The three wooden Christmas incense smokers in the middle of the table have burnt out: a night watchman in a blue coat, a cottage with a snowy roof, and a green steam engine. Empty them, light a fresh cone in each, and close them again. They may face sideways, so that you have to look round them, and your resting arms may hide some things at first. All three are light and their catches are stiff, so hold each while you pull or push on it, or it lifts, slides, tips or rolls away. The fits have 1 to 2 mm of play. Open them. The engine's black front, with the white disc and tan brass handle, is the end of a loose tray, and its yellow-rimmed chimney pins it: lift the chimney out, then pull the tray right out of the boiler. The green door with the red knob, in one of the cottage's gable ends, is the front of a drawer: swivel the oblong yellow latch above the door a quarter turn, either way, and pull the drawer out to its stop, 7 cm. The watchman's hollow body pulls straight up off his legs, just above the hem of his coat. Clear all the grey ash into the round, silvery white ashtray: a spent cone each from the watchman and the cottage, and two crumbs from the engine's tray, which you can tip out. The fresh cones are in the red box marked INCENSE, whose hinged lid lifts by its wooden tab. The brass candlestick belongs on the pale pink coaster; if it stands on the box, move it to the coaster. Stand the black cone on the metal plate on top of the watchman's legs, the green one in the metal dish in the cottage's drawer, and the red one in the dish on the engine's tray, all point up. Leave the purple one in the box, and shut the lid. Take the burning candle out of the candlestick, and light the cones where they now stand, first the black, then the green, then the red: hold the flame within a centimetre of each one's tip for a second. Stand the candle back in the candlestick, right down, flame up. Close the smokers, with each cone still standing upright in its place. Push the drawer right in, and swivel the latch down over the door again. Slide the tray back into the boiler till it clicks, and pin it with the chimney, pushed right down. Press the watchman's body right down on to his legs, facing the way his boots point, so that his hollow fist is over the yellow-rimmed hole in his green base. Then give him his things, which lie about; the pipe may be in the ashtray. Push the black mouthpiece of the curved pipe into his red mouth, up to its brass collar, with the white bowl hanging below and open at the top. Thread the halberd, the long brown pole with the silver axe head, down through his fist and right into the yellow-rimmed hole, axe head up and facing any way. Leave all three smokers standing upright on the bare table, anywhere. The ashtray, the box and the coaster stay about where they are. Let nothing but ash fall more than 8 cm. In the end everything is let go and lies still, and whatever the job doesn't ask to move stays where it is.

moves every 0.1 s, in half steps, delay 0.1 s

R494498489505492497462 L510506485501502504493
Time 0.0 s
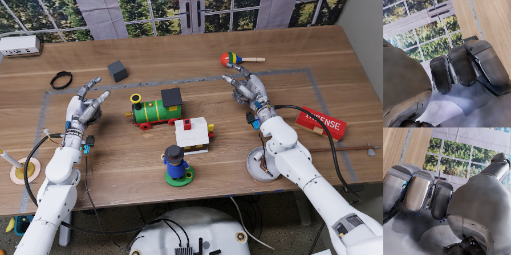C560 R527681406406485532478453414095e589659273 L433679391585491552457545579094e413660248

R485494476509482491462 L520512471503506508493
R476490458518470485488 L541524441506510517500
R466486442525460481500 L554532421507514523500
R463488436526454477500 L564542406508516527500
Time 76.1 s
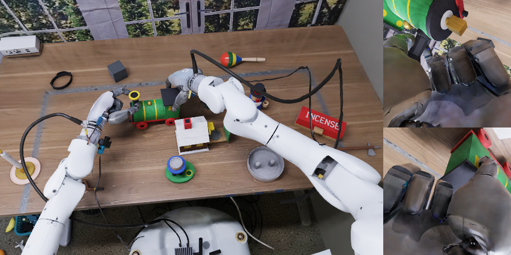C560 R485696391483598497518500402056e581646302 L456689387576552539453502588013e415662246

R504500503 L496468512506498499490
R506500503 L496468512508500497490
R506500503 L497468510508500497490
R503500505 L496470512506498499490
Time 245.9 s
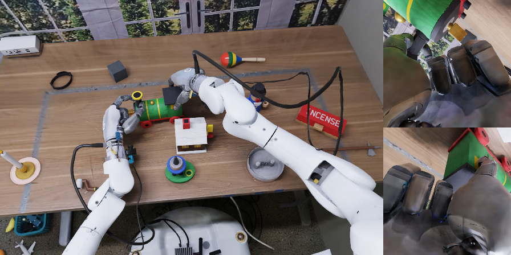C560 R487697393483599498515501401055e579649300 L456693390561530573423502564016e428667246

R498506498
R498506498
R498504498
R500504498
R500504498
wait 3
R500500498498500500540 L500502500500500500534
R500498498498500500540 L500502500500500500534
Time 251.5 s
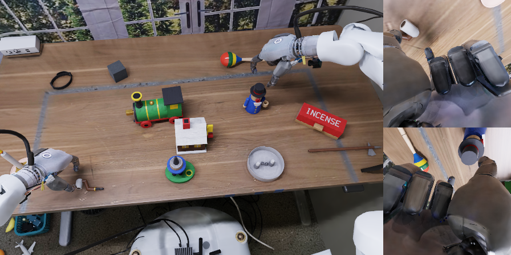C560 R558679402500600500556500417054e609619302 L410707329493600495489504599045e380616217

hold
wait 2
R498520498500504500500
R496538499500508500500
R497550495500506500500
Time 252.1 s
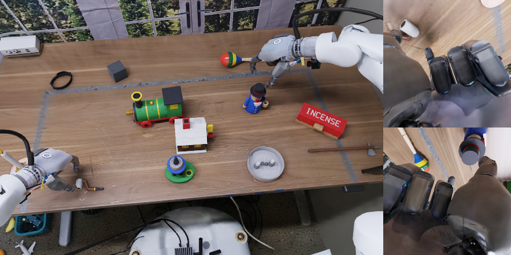C560 R558681402500600501554501416055e609620302 L410707329493600495489504599045e380616217

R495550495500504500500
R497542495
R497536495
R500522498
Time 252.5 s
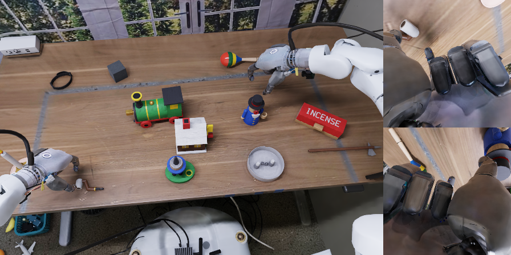C560 R557689402500600501551501414055e609624300 L410707329493600495489504599045e380616217

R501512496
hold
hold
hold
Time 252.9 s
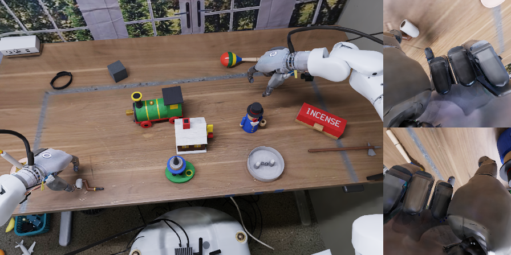C560 R558691402500600501551501414055e608624300 L410707329493600495489504599045e380616217

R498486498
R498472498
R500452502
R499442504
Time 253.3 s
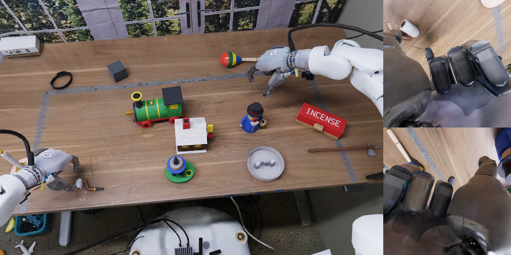C560 R558688401500600500552500414055e609623300 L410707329493600495489504599045e380616217

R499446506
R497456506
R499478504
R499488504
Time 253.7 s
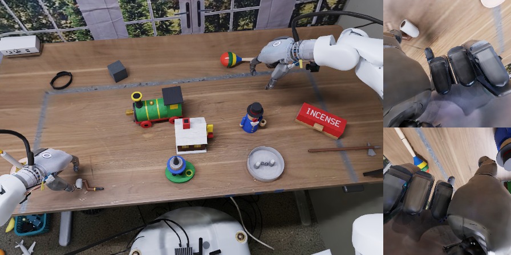C560 R558680401500600500552500414055e611621299 L410707329493600495489504599045e380616217

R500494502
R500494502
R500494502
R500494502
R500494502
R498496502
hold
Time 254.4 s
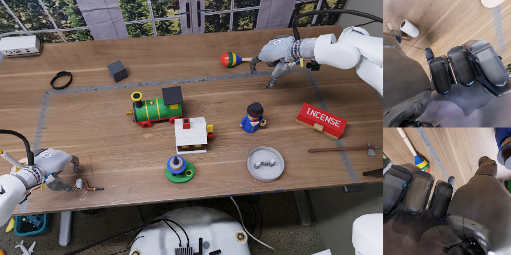C560 R558679401500600500552500414055e611621299 L410707329493600495489504599045e380616217

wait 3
R497500481495498507500
R494502459490498515500
R498510433483498520500
R494514414478496525500
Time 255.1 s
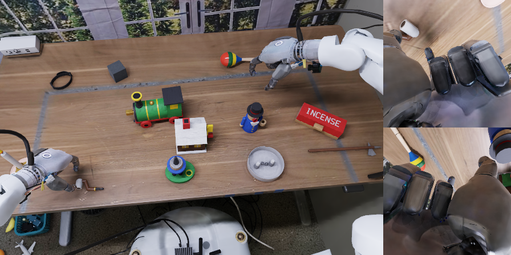C560 R556678396492600496552501415055e612620297 L410707329493600495489504599045e380616217

R496514431483496520500
R501516452488498512500
R502508476495500507500
R503506490
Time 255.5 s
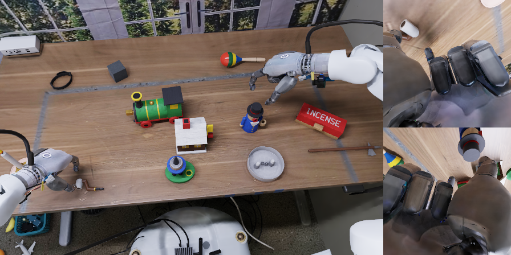C560 R555679384479597485554499416055e616621292 L410707329493600495489504599045e380616217

R503504496
R500504498
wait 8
R496518497498502498500
R493534495498504500500
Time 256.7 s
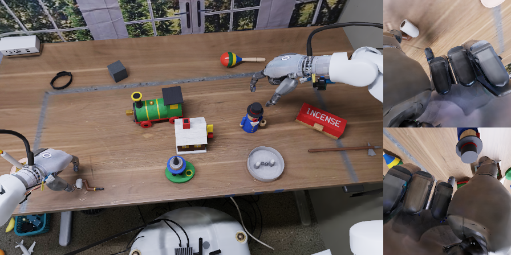C560 R555680384479597486554499416055e616621292 L410707329493600495489504599045e380616217

R489544490
R489548490500502500500
R491542493
R491536491
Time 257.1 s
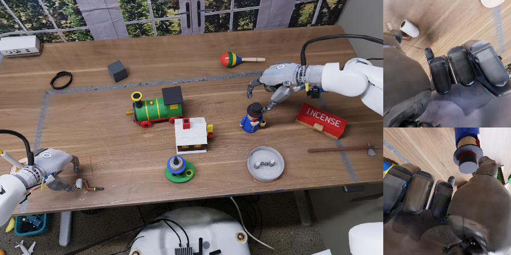C560 R553690382479597486552499415055e615624290 L410707329493600495489504599045e380616217

R497518495
R500508498
hold
hold
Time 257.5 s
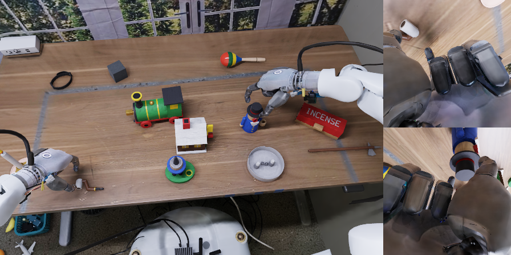C560 R552692382478597486552499415055e615626290 L410707329493600495489504599045e380616217

hold
R500498500500500500460
R500498500500500500460
R500500500500500500471
R500500500500500500474
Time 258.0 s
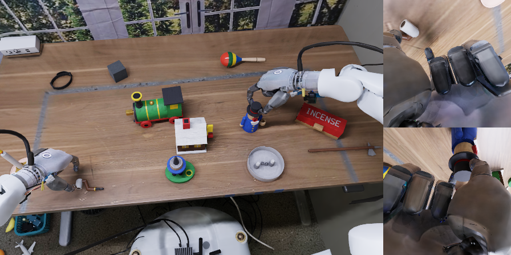C560 R552692382478597486552499415028e615626290 L410707329493600495489504599045e380616217

R500498500500500500474
R500498500500500500474
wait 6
R500484500
R500470500
R485450494
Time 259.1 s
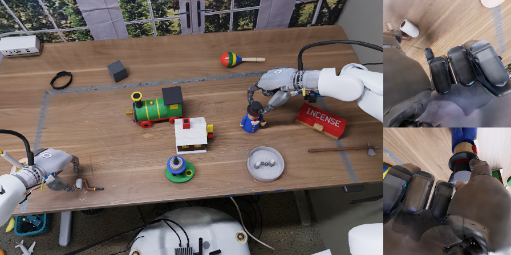C560 R553690382479597485552498415028e615625289 L410707329493600495489504599045e380616217

R472438484
R448424466
R434418454
R423414446
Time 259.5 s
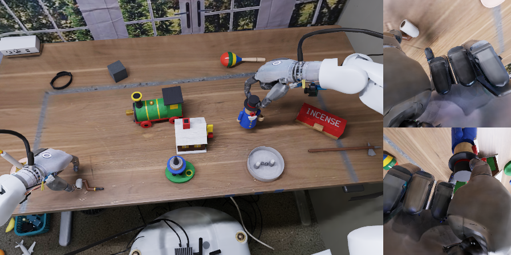C560 R546677378478597485551498414028e620619286 L410707329493600495489504599045e380616217

R423414446500498498490e514484476
R423414446e507500483
R421410448
R415426443
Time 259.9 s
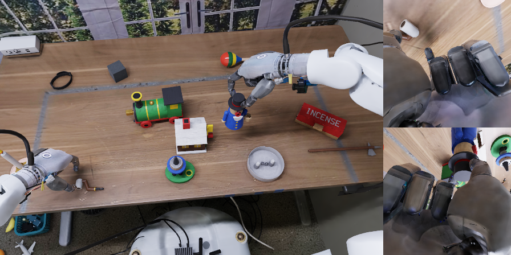C560 R531660367479597484551497414028e623616282 L410707329493600495489504599045e380616217

R408444436e487532508
R399470431e476552515
R395486432504500501490
R397510430
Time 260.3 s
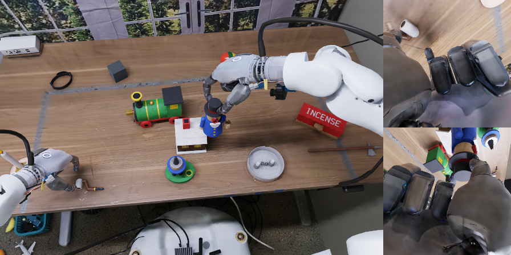C560 R510652354480597486549498413028e619622285 L410707329493600495489504599045e380616217

R398526426
R411530434
R422526442
R445518460
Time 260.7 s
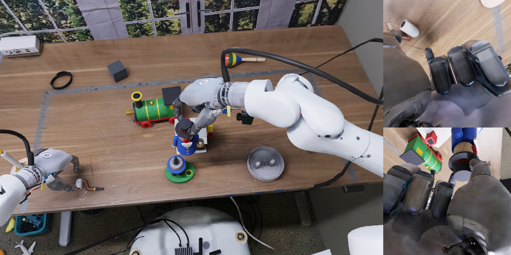C560 R495657343480597486550498413028e613630289 L410707329493600495489504599045e380616217

R462512470
R482506487
R493500495
R498498502
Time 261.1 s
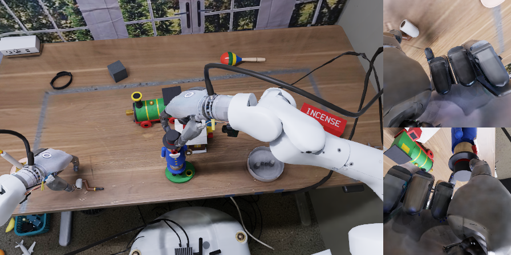C560 R488659338480597485551498414028e608634292 L410707329493600495489504599045e380616217

R499496504
R499496504
R499496504
R499496504
R500496502
R500498502
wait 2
R498508500500502498490
R498516500503506496490
R499524496
R497530493
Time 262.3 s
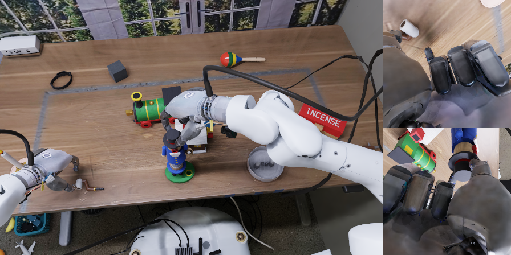C560 R488661339481597488548498412028e607635292 L410707329493600495489504599045e380616217

R501536496
R503538496
R503534496
R500530498
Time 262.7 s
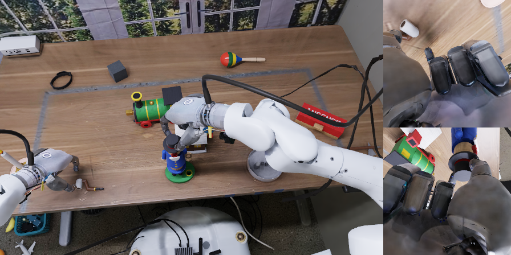C560 R488666338481597488548499413028e608636290 L410707329493600495489504599045e380616217

R500518498
R500508498
R500504498
hold
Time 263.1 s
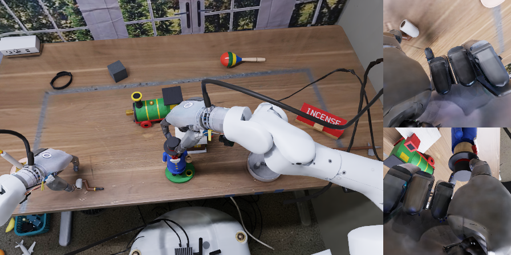C560 R488669338481597487548498412028e608637289 L410707329493600495489504599045e380616217

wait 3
R502506500
R502512500500502502490
R502510500
R502504498
hold
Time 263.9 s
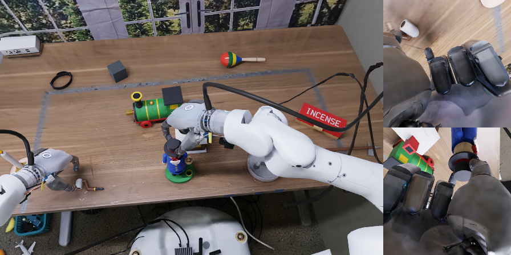C560 R488671338480597487548498412028e609637287 L410707329493600495489504599045e380616217

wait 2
R500504502
R500512502
R500518500
R500522498
R502518498
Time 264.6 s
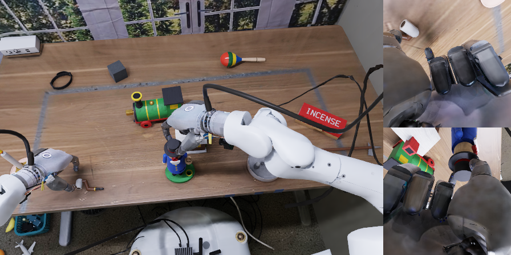C560 R488673338479597488548499412028e609638287 L410707329493600495489504599045e380616217

R502516498
R500512498
R500512498
R500514498
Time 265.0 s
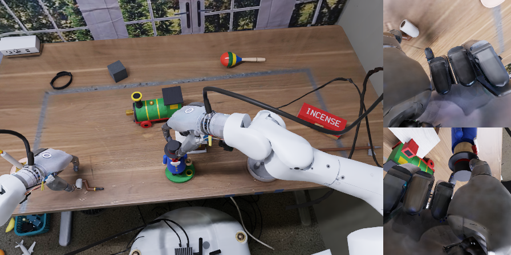C560 R488674338479597488548499412028e609638286 L410707329493600495489504599045e380616217

R502516498
R504514499
R504514499
R504514499
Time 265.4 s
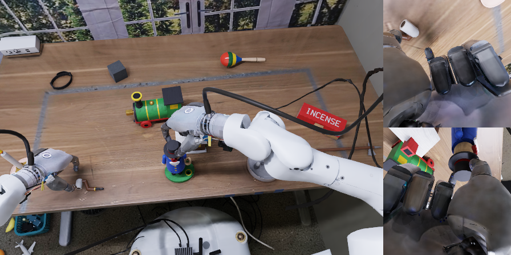C560 R487674338479597489548500412028e609638286 L410707329493600495489504599045e380616217

R504514499
R504512499
R505510497
R500500500500500500490
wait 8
R500504500
R500508500
R502512500
R502516498
R502520498
R504520499
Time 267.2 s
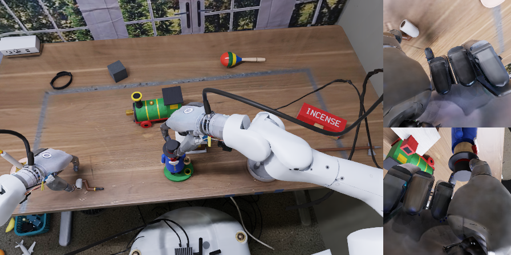C560 R487674339478597490548502412028e609638286 L410707329493600495489504599045e380616217

R507520497
R507518495
R507516495
R507516495
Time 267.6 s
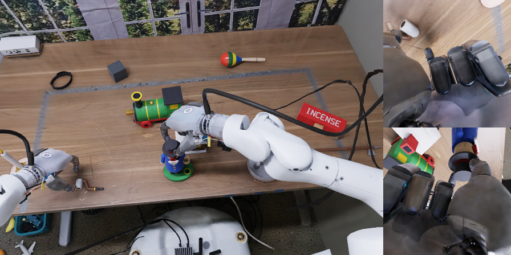C560 R487674339478597490548503413028e609638285 L410707329493600495489504599045e380616217

R507514495
R500500500500500500490
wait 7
L500514500
L500526498500498498500
L499538496e511538494
L497542495e516548490
L502534500
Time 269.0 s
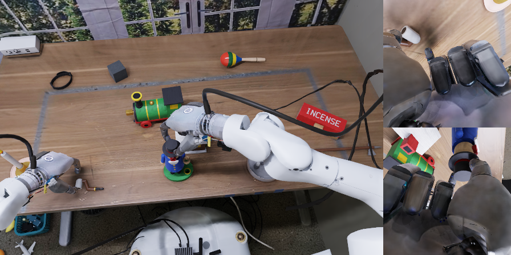C560 R487674339478597490548502412028e609638285 L409712329493600495488504599045e380619217

L500524502
L500514500
L500506500e507516495
Le507514493
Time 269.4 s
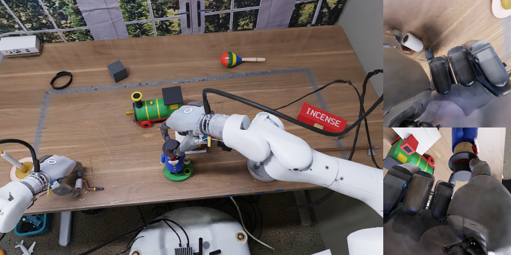C560 R487674339478597490548502412028e609638285 L409717329494600495488504599045e382623217

hold
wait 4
L498502498
L498504498
L500506498
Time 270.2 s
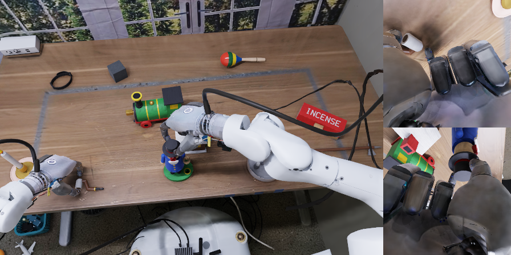C560 R487674339478597490548502412028e609638285 L409717329494600495488504599045e383625216

L502508498e509518491
L502508498e509520491
L500500500
L500500500
